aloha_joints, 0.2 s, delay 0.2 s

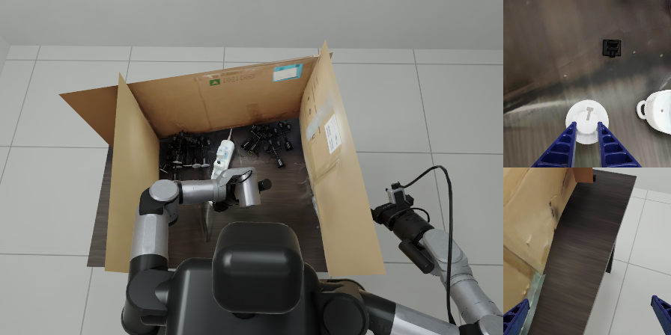R joints 67 -87 -36 -119 19 -14 7, 331 -413 231, 74 32 -59, 37 -93 -4, 103. L joints -73 25 -80 -83 56 103 -69, 352 147 77, 9 54 -84, 99 -17 0, 20. Camera 40 -24 1305, 34 2 -94, 2 -100 -1
[-1.269, 0.442, -1.396, -1.450, 0.982, 1.795, -1.198, 0.20, 1.174, -1.515, -0.634, -2.071, 0.337, -0.251, 0.121, 1.00]

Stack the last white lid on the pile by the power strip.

[-1.279, 0.443, -1.410, -1.450, 0.993, 1.785, -1.202, 0.10, 1.174, -1.515, -0.634, -2.071, 0.337, -0.251, 0.121, 1.00]
